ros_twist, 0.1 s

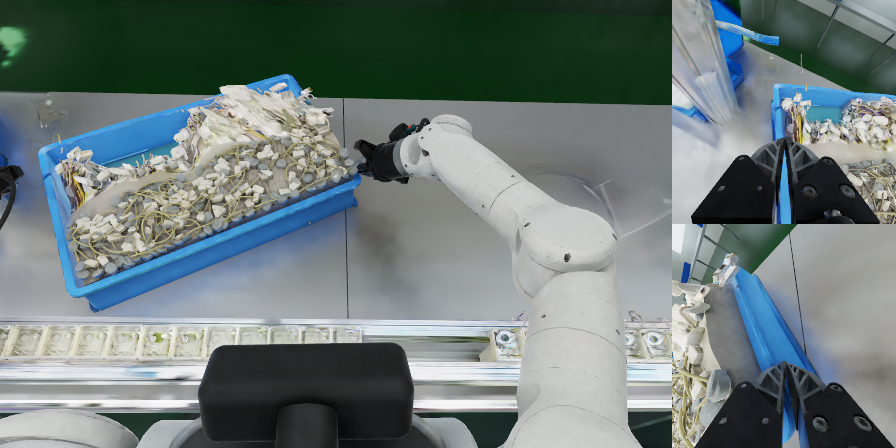R 638 -80 81, 41 57 -71, -8 -75 -66, 0. L 485 534 203, 67 2 -74, 32 -91 27, 0. Camera -5 -6 850, 55 -3 -84, -1 -100 3

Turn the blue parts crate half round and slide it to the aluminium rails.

right_twist: {linear: {x: -0.075, y: 0.116, z: 0.007}, angular: {x: 0.09, y: 0.09, z: 0.17}}
right_gripper: {position: 0.000}
left_twist: {linear: {x: 0.000, y: 0.000, z: 0.000}, angular: {x: 0.00, y: 0.00, z: 0.00}}
left_gripper: {position: 0.000}
